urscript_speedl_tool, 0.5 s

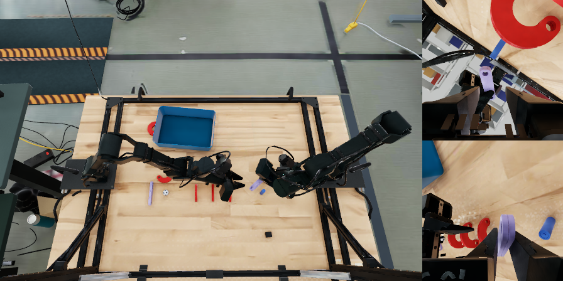R 198 925 248, -54 81 23, 73 58 -36, 9. L 118 938 241, 94 34 -10, -11 55 83, 35. Camera 1036, 1 92 40, 100 -1 0

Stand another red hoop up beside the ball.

speedl(in_tool([0.002, 0.011, -0.007, -0.12, -0.12, -0.04]), a=5) # right
rq_move(255) # right
speedl(in_tool([0.015, 0.013, -0.049, -0.02, 0.21, 0.19]), a=5) # left
rq_move(143) # left
